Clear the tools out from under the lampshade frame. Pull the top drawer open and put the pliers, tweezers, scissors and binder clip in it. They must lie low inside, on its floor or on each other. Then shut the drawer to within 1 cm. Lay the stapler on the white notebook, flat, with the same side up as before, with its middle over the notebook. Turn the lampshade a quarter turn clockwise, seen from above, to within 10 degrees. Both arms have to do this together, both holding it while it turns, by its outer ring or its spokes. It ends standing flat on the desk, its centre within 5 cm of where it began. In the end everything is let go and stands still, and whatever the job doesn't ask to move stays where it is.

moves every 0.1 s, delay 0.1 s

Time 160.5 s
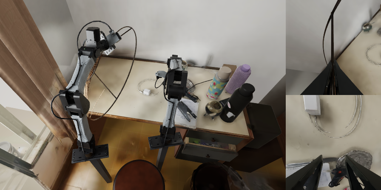C551 R546717448482597514536493593055 L461636465541527587557567452006

R544475496509491496500 L533533510498500512495
R544473497510491496500 L532534510498500513495
R543472497510491496500 L531534511498499513495
R539473497509491497500 L530536511499499513495
R535474497508492497500 L529537512499499513495
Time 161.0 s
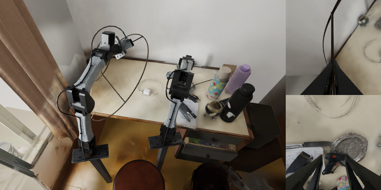C551 R565714446485597518530487594055 L476648467538535585546573449006

R529478498508492498500 L525535511499498512495
R523483498506493499500 L525538511499499513495
R519486498505493500500 L525540511499499513495
R516488499505494500500 L523539511499499513495
R510493498503495501500 L524542511499499513495
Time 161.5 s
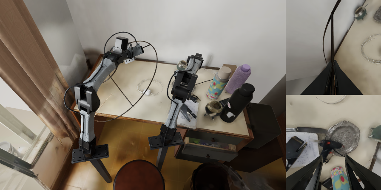C551 R576708445489597524524480595055 L487660469533541585537577448006

R504496498502497502500 L523544511498499513495
R500497499502497502500 L521542510499499513495
R500497499502498502500 L519542510499499513495
R500497498501498502500 L517542511499498513495
R500498497501499503500 L515540511499498512495
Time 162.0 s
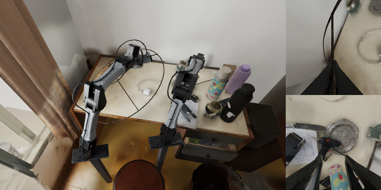C551 R578707445489596524522479595055 L499675470529548583524580445006

R500497498 L514541511499498512495
R500497498 L513539512500497512495
R500497498 L509531512502496510495
R501497498 L507530512502497510495
R501497498 L507528510501498509495
